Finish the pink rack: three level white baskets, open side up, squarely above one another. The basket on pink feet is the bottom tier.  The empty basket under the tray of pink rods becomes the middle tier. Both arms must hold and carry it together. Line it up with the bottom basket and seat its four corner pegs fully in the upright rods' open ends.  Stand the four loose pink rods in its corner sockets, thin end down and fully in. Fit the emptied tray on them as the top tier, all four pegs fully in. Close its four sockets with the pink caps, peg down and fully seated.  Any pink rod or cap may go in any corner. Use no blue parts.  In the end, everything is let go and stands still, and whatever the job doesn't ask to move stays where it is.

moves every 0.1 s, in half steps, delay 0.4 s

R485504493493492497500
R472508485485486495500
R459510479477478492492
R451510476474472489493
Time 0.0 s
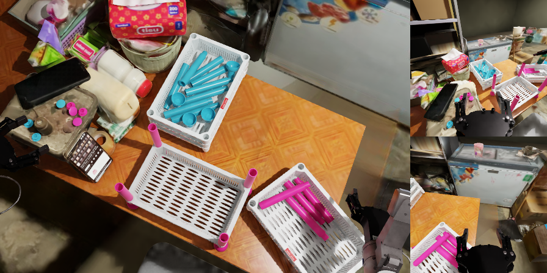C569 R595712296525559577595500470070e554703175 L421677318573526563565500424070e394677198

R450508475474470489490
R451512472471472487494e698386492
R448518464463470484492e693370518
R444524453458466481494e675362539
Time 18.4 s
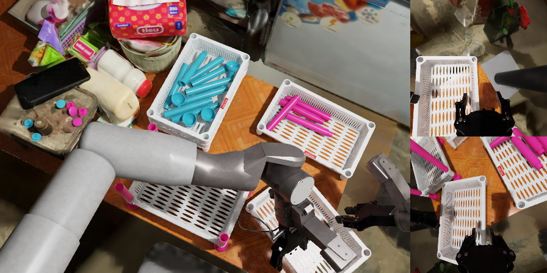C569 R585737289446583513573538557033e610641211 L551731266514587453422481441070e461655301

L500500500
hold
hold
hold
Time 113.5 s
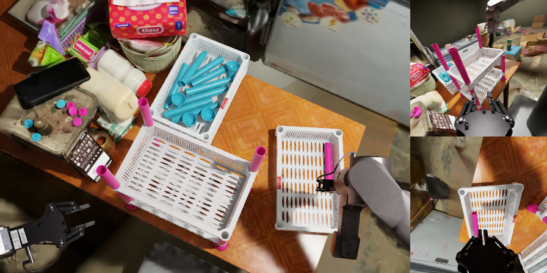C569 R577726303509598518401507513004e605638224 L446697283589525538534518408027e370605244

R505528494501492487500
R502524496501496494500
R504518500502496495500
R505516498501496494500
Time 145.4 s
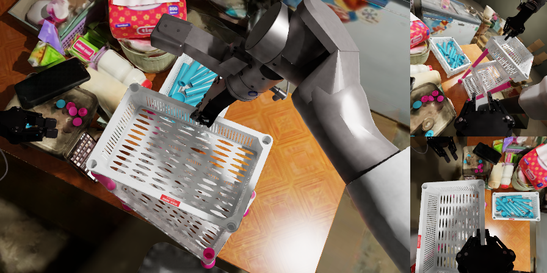C569 R499659321457590504539515591012e566599248 L432672319588547508536447423027e365622233

R526462505504506502490
R553460508504514502490
R575474509502520501490
R577492508502522501490
R578504506500522500490
R551502503500514500490
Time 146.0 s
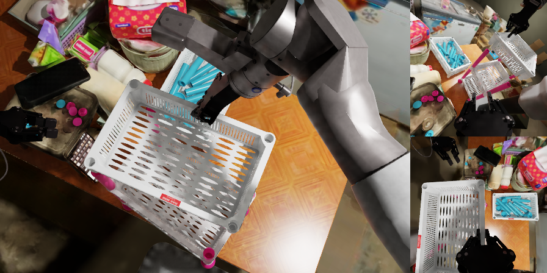C569 R501654321456590505541515590012e567597246 L432672319588547508536447423027e365622233

R551502503500512500490
R562502504500516500490e524490476
R582502508500522500490e528488471
R557500506501514498490
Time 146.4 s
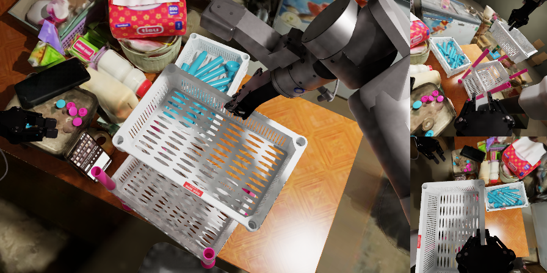C569 R515652323457589512553514584012e575596241 L432672319588547508536447423027e365622233

R553500504501514498490
R562502504500518500490
R580502507500522500490
R553502504500514500490
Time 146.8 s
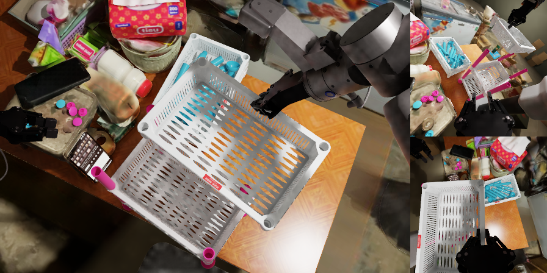C569 R527652324458589517562515577012e580595237 L432672319588547508536447423027e365622233

R551502503500514500490
R564502504500518500490e511490481
R580502507500522500490e512488479
R557500506499514497490
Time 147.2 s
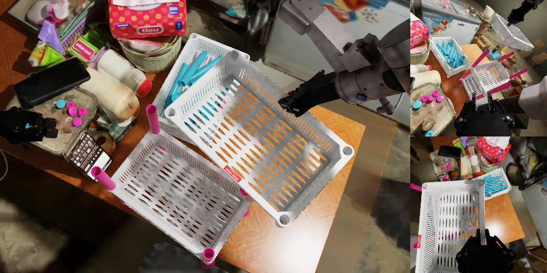C569 R538652325461589521570514570012e585595233 L432672319588547508536447423027e365622233

R557500506500514500490
R566502505500518500490
R583502506500522500490
R553502504500514500490
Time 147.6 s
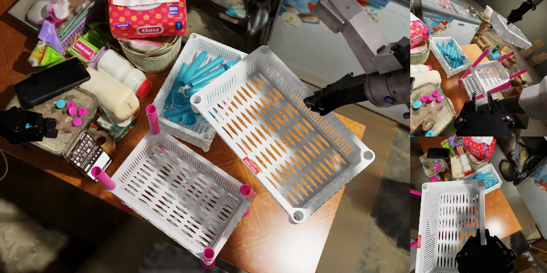C569 R550653325463589525577515562012e587594230 L432672319588547508536447423027e365622233

R553508504500514500490
R566516505500518500490e506498492
R581520505500522500490e509500491
R556512503499514497490
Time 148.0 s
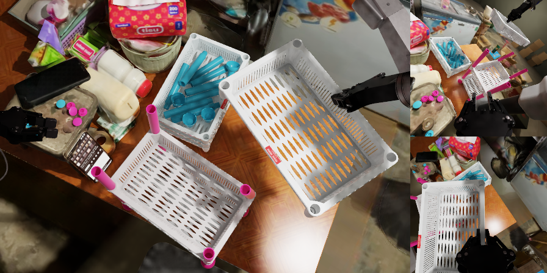C569 R561653327466589529584514553012e590595228 L432672319588547508536447423027e365622233

R544520504500512500490
R549540504500514500490
R560552503500516500490
R539534500499510502490
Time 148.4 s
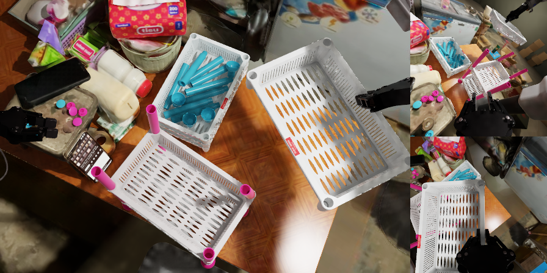C569 R573655328470590533589514543012e592596226 L432672319588547508536447423027e365622233

R524544500499506502490
R522560501500506500490
R523576497497506501490
R512550499
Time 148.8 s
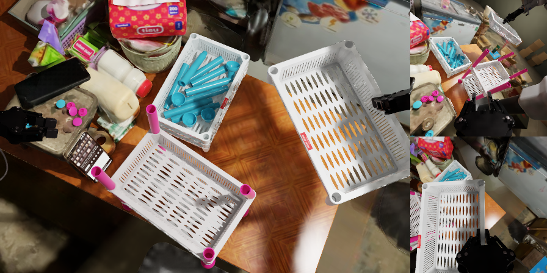C569 R582662329473590536593514535012e594599226 L432672319588547508536447423027e365622233

R505550498
R504562500
R502580496
R500554496
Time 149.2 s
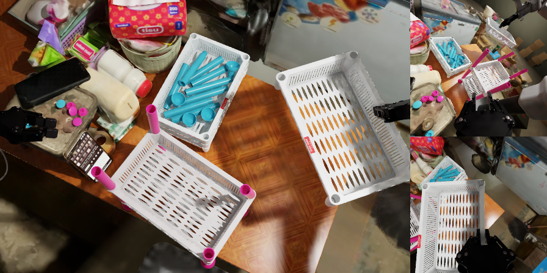C569 R586673329474590536594514532012e597604226 L432672319588547508536447423027e365622233

R500552496
R502562501
R500580496
R500554496e511536500
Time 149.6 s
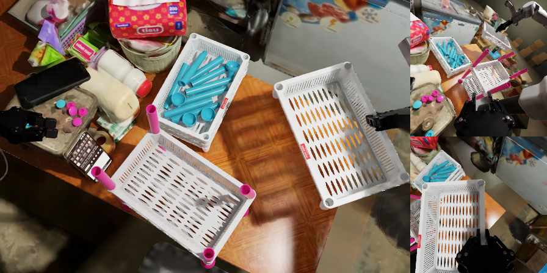C569 R587684329474590536594514531012e598609227 L432672319588547508536447423027e365622233

R500554496e512538499
R498562499
R500580496
R503554497
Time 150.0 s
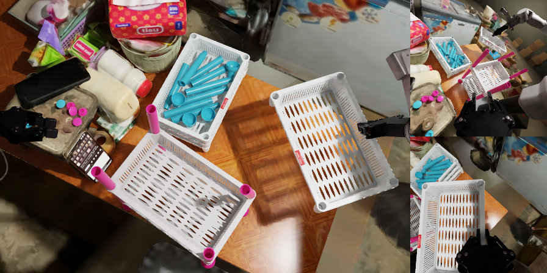C569 R587696329474590536594514532012e600614228 L432672319588547508536447423027e365622233

R503554497
R500564500
R500580496
R500556496
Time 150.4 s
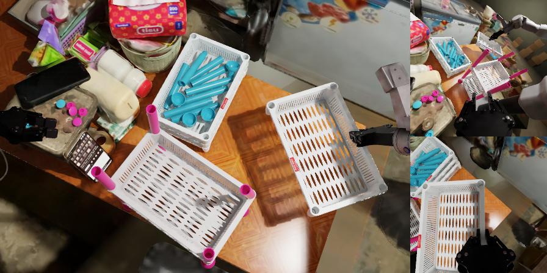C569 R587707329474589536594515531012e601622229 L432672319588547508536447423027e365622233

R502556496e500538504
R502564501e498546505
R497578497
R497554497
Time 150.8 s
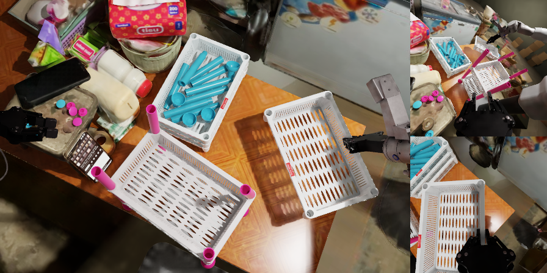C569 R587719329474589536594515531012e600628231 L432672319588547508536447423027e365622233

R498544499
R499542502
R499546497
R499538497
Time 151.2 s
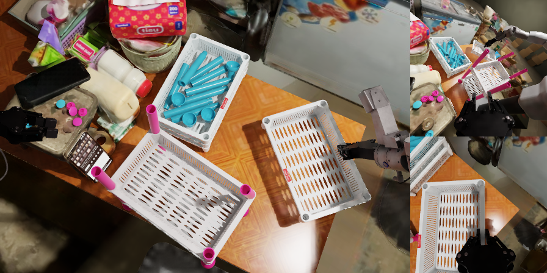C569 R587731329474589536594515531012e599635233 L432672319588547508536447423027e365622233

R502526496
R499522497
R499520497
R499520497
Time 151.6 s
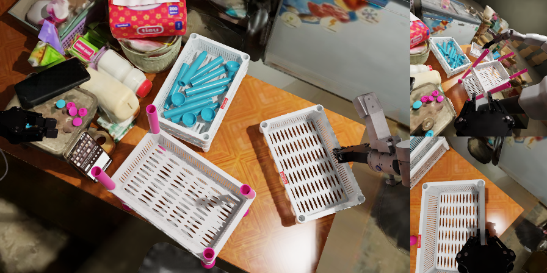C569 R587738329474589537594515531012e597640235 L432672319588547508536447423027e365622233

R501518498
R501518498
R499518497
R499512497
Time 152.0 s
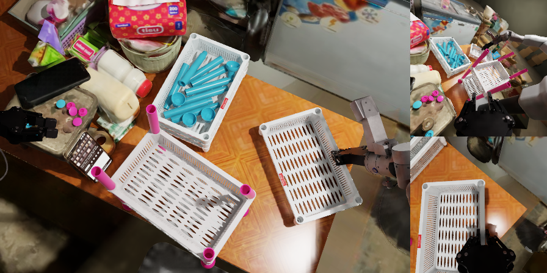C569 R587742329474589536594515531012e596642236 L432672319588547508536447423027e365622233

R500506500500500500523
R500502500501500498523
R500502500501500498519
hold
